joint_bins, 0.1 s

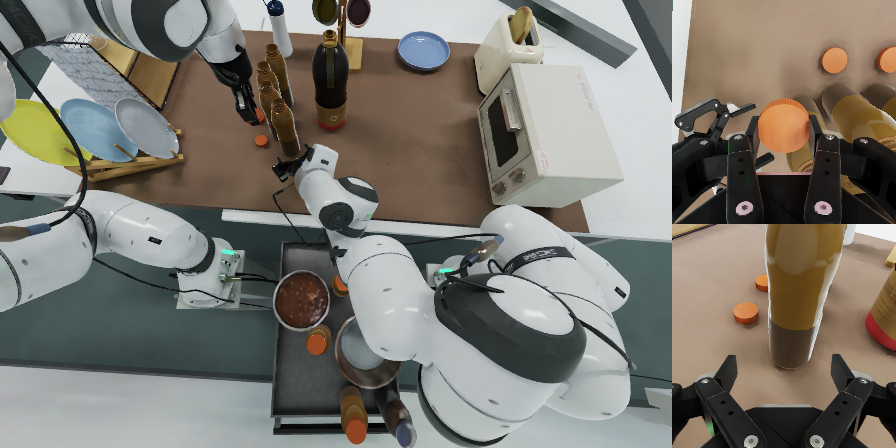R joints -40 -55 111 -141 17 199 50, 306 152 77, 75 46 -48, 54 -84 4, 88. L joints -21 -37 -12 -145 -8 110 -130, 316 228 215, 1 -1 -100, 96 28 1, 42. Camera -119 -9 702, 32 2 -95, 7 -100 0

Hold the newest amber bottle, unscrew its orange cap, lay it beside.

145 138 110 122 126 118 119 254 128 133 126 117 125 146 128 5
